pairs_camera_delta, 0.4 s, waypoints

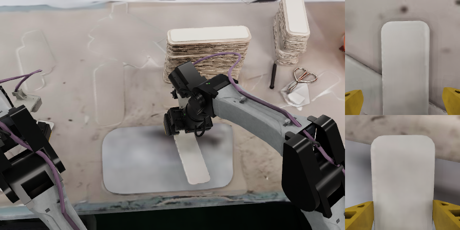R 28 34 862, -23 33 91, 95 -13 29, 57. L -403 56 881, 0 31 95, 99 16 -6, 77. Camera 769, 0 -63 -78

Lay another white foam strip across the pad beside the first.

R: position x=-20 y=+6 z=+20 rotation rx=-0.4 ry=+6.2 rz=+6.6 grip=-5 | L: position x=+1 y=-5 z=+0 rotation rx=+0.8 ry=+0.9 rz=+0.2 grip=-1
